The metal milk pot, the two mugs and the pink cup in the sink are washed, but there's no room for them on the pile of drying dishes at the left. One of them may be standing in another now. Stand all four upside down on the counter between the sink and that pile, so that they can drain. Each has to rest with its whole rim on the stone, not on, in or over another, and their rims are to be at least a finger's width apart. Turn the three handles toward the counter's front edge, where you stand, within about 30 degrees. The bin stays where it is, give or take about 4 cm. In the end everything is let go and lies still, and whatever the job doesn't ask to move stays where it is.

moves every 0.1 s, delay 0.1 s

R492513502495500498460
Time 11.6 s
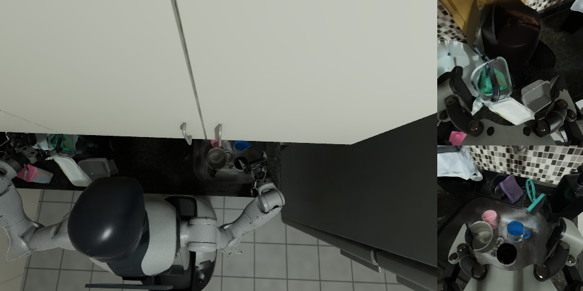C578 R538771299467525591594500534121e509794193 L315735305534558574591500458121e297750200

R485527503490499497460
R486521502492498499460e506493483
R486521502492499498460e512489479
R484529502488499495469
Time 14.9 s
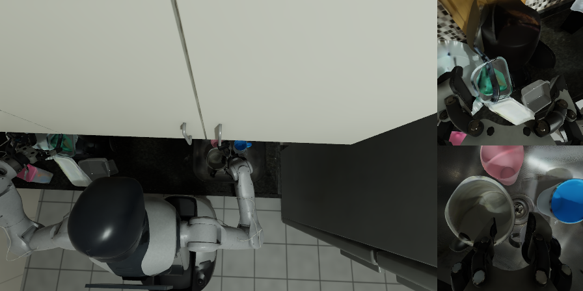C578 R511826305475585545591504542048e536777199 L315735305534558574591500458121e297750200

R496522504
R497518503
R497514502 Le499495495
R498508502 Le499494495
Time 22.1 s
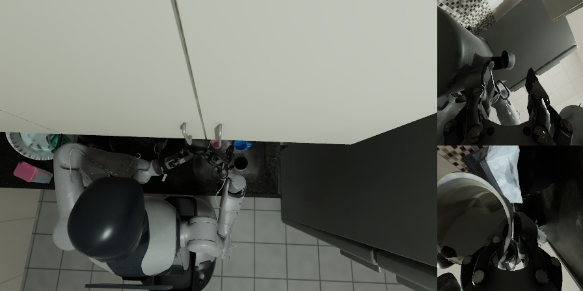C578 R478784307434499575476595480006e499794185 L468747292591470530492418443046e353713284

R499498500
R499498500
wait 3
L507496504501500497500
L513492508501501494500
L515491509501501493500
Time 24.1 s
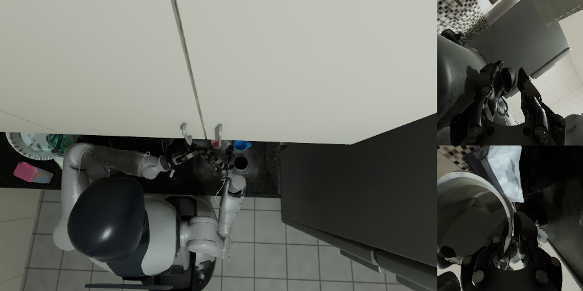C578 R478783307434498575476595481006e499794185 L476743296588463528485420442020e364712284

R500501500500501500540
R500501500499500500534
R501502500499500500515 L500499499500500500485
L500499499500500500485
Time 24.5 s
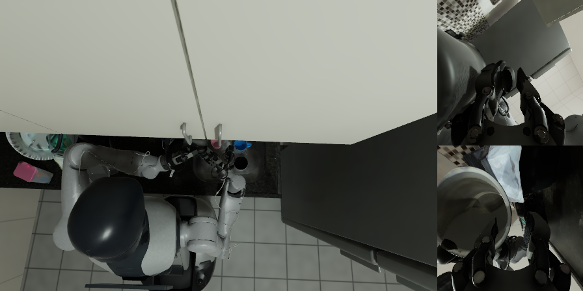C578 R477783307434498575475595481045e498794185 L476743296589463529485420442016e363712284

L500499499500500500485
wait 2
R513501492 L488503499502501502490
R525501485 L476506498504501505490
R532508484498500496487 L471513491506502508490
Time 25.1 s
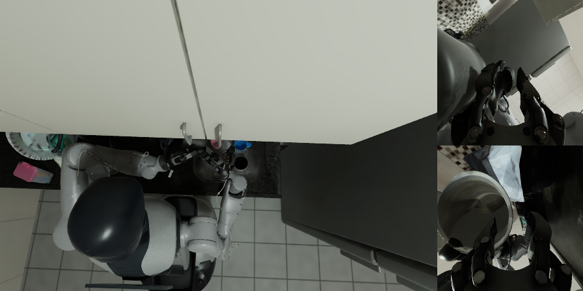C578 R481783305434498575475595481047e500794184 L473744295589464527486421441016e362711284

R531513486496499492487 L474516481507503510490
R529513488496499491491 L477518478506503510490
R528516490495498490500 L477518479506502510490
R528520492495498489500 L476519479506502511490
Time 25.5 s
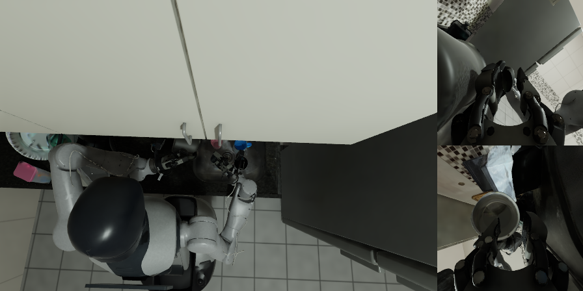C578 R492787300433507574484596477035e507790180 L463750288594474521494425434016e354705282

R529521493495498488500 L475519479506502511490e479492494
R528521492495498488500 L474521482506502511490e478493494
R527520493494498488500 L473522485506502511490
R525520493494498489500 L474521486506502511490
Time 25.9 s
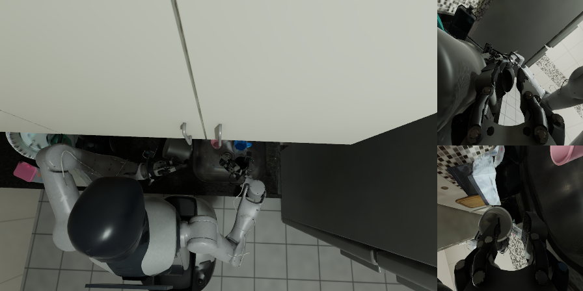C578 R504795297434523571501595470035e516786180 L453758280598487516503432427016e347702280

R525519493495498488500 L473522489506502511490
R525520493495498488500 L472524492506502512490
R521516495495498489500 L476521495505501511490
R521516495494497488500 L476520498505501511490e486491491
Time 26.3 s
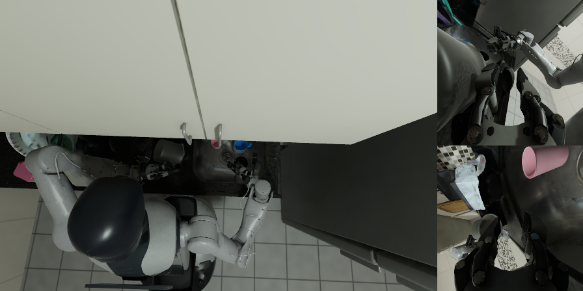C578 R514803295437538568517592463035e523781180 L443767276599501512511439421016e343697277

R522517494494497486500 L473523500507502513490e485490490
R517513495496498490500 L479517502505501509490
R515512496495498489500e517484500 L481516504505501510490
R518515495493497485500e520480501 L477521505507502513490
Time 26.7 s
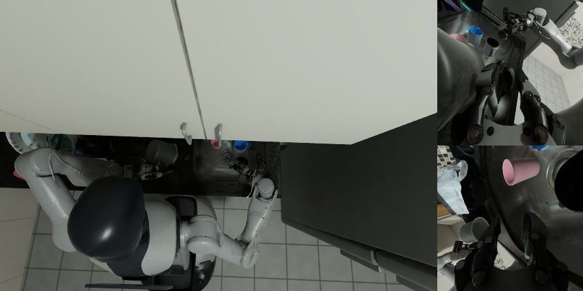C578 R521809293443553563532585458035e529776180 L434775276598515511517448417016e339693274

R518516494492496482500 L475522508509503515490
R516514495493496483500 L477521509509504515490
R514512496493496483500 L480519511509504514490
R514513496492496483500 L482519511509503514490e502489494
